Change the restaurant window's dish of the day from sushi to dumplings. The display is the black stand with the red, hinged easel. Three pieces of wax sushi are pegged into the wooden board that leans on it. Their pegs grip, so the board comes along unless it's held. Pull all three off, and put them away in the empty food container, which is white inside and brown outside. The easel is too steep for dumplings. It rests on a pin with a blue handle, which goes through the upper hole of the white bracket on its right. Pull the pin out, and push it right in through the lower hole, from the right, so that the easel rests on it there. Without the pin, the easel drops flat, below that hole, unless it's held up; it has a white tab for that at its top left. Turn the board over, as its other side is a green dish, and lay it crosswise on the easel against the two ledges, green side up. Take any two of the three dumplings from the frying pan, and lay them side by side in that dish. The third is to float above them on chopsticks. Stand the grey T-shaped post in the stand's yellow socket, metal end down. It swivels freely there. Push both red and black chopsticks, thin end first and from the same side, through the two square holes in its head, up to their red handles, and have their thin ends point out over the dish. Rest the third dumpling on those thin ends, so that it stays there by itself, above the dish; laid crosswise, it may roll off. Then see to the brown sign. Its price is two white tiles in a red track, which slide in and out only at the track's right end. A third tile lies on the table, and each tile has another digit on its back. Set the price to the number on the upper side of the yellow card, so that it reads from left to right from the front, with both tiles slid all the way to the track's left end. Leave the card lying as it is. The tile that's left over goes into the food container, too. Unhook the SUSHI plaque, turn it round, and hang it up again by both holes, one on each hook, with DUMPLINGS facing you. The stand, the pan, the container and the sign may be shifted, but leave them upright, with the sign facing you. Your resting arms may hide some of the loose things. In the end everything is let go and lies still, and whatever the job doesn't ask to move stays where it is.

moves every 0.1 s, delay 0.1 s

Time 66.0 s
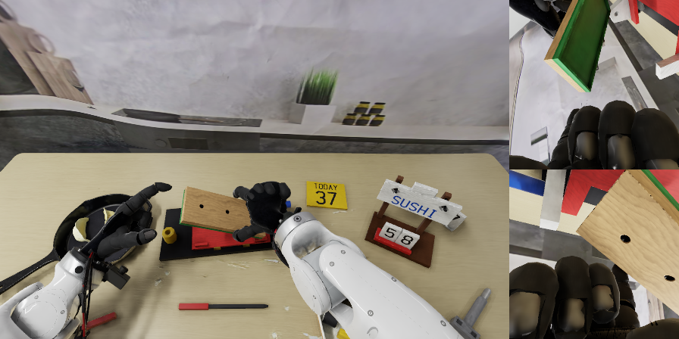C546 R492622336442581510504515401069e575589233 L454608326599483501499500600083e396582223

R499492493497500518490
R500493493497500518490
R500494492496500519490
R500494492496500519490
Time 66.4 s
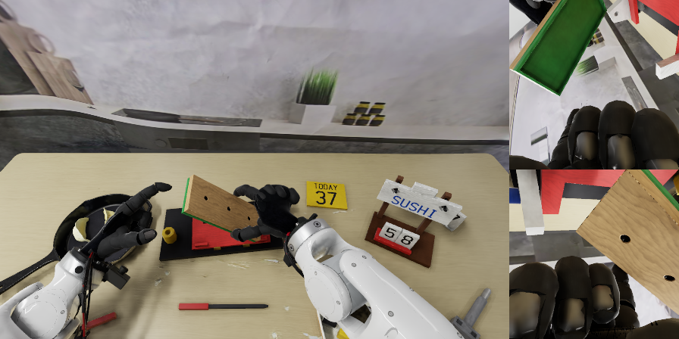C546 R491618333422562506501511401069e575591228 L454608326599483501499500600083e396582223

R500495493496500517490 L514497500
R500496494496500515490 L527494500
R500497496497500511490 L528493499
R500498496498500509490 L523495499
